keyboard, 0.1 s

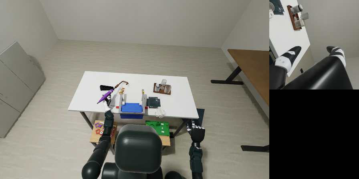R 447 871 386, -5 16 99, 27 -95 16, 50, tips 10 63 189, 26 129 188, 7 87 132, -14 98 127, -34 112 121. L -238 978 719, 33 -39 86, -93 5 38, 29, tips 10 99 184, 1 136 195, 15 94 146, 37 102 140, 57 114 132. Camera 1134, 2 78 62, 100 -2 0

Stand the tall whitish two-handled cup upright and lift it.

R> z5 L> a1 f9 x19
